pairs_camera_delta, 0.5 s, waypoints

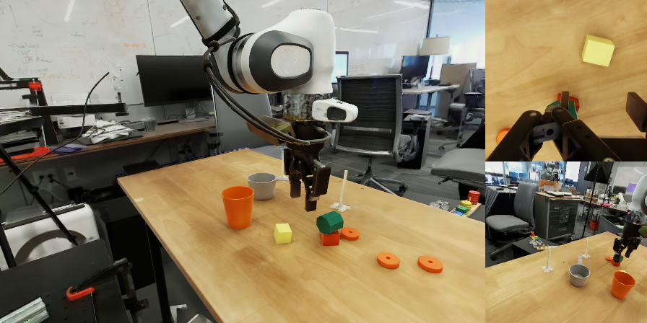R 125 81 549, 3 95 30, -28 -28 92, 63. Camera 337, -5 -95 -30

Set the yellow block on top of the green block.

position x=-40 y=+45 z=+11 rotation rx=-0.1 ry=+11.9 rz=+2.3 grip=-1
